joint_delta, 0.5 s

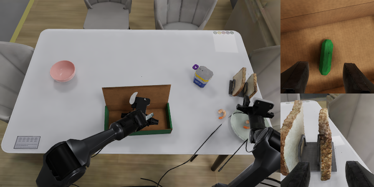R joints -41 118 -49 -30 -52 14, 420 -553 71, 91 -30 -29, -31 -95 1, 40. L joints -51 112 -82 21 46 -51, 327 -17 82, 41 -8 -91, -21 -98 -1, 39. Camera -3 -5 896, 49 -1 -87, -1 -100 1

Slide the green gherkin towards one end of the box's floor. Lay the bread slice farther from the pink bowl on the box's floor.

R512549435494519514501 L505552515521443465501
